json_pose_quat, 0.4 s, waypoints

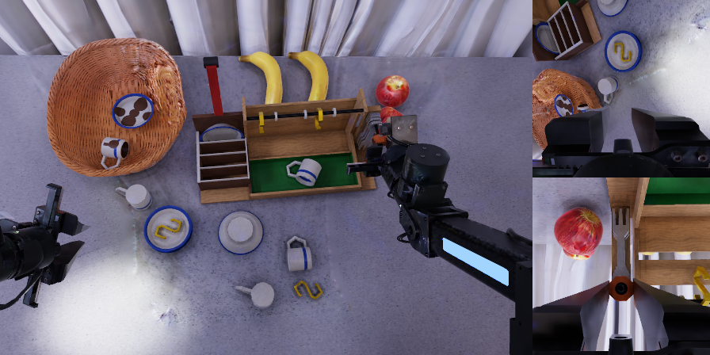R 504 -247 128, 86 1 -50, -1 100 1, 24. L 341 287 202, 40 -23 -89, -82 33 -46, 26. Camera 156 18 804, 40 -5 -92, -9 -100 1
{"right": {"position": [0.504, -0.247, 0.128], "rotation": [0.498, -0.001, 0.867, 0.004], "gripper": 0.024}, "left": {"position": [0.341, 0.287, 0.202], "rotation": [0.106, -0.538, 0.808, -0.215], "gripper": 0.026}}

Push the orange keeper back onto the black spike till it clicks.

{"right": {"position": [0.522, -0.246, 0.128], "rotation": [0.501, 0.002, 0.865, 0.006], "gripper": 0.000}, "left": {"rotation": [0.107, -0.538, 0.808, -0.215]}}
